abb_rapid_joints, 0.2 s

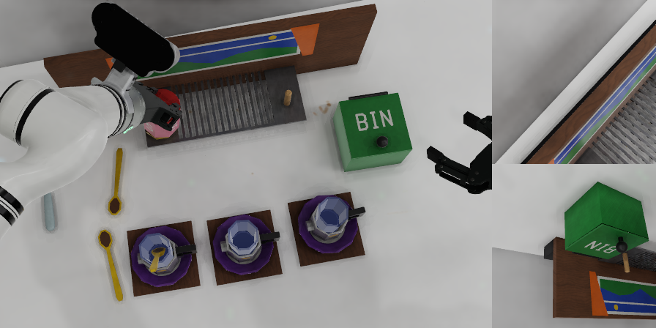R joints 8 54 25 100 -114 -29 -183, 377 -247 210, 76 49 -42, -54 84 0, 61. L joints -63 -88 -47 -58 -70 53 187, 519 113 140, 38 -24 -89, -70 -70 -11, 31. Camera 174 51 929, 29 -5 -96, -16 -99 0
T_ROB_R: MoveAbsJ [8.2,54.2,25.0,99.6,-113.7,-29.3,-182.5], vmax, fine, tool0;
T_ROB_R: g_MoveTo 60.8;
T_ROB_L: MoveAbsJ [-62.9,-88.4,-47.4,-58.1,-70.1,52.6,186.8], vmax, fine, tool0;
T_ROB_L: g_MoveTo 31.5;

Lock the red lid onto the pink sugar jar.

T_ROB_R: g_MoveTo 60.7;
T_ROB_L: MoveAbsJ [-61.4,-88.5,-51.5,-50.5,-78.9,52.4,197.9], vmax, fine, tool0;
T_ROB_L: g_MoveTo 0.0;
